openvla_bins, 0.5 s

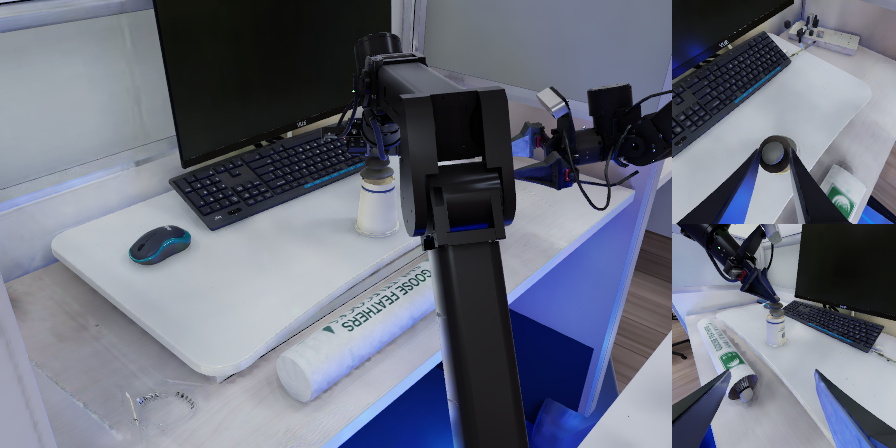R 275 -99 1007, -98 18 3, -6 -50 87, 87. L 66 -112 969, 0 23 97, 100 0 0, 32. Camera 516, 0 -87 -49

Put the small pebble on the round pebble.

128 128 128 128 128 128 255 128 140 72 128 127 127 216
